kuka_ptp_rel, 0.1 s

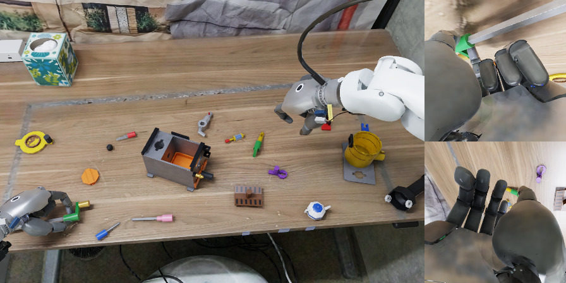R joints -39 -72 -16 -121 -31 22 53, 496 -240 201, -14 14 -98, 87 49 -5, 30, tips -72 143 235, -73 184 233, -92 134 186, -105 129 162, -107 127 139. L joints 92 60 -5 -98 12 -21 -3, 366 322 30, -1 -38 -93, 99 13 -7, 16, tips -68 148 217, -67 175 218, -36 153 135, -15 154 131, 1 157 123. Camera 23 -17 876, 55 -3 -84, -5 -100 0

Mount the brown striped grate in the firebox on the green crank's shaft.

R: PTP_REL {A1 -1.68, A2 2.09, A3 1.45, A4 0.51, A5 0.34, A6 1.39, A7 -0.90}
R: GRIP(32.7)
L: PTP_REL {A1 -0.21, A2 -0.18, A3 0.07, A4 -1.19, A5 -1.84, A6 0.05, A7 -0.97}
L: GRIP(0.0)
